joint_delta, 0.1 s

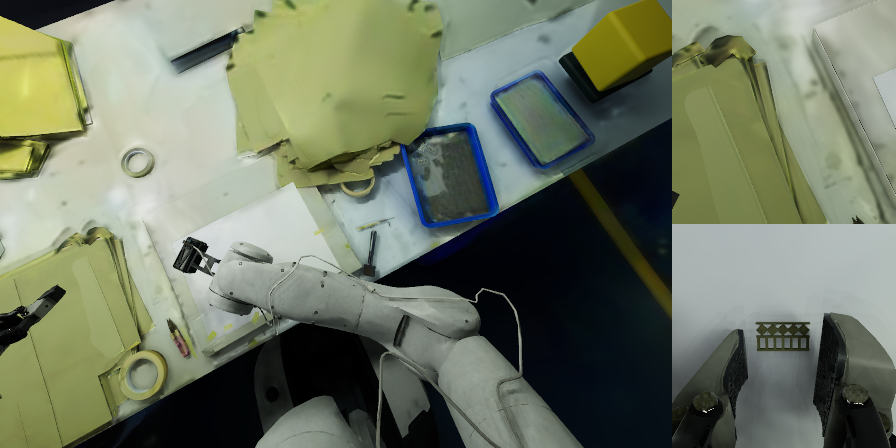R joints -54 -81 31 -82 -63 9 70, 390 48 46, 26 27 -93, 72 -69 0, 35. L joints 89 -76 -112 -118 58 -25 -65, 450 343 250, 77 -22 -60, -27 -96 0, 120. Camera 275 -160 713, 17 -7 -98, -38 -93 0

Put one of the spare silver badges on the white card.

R500500500500500500500505
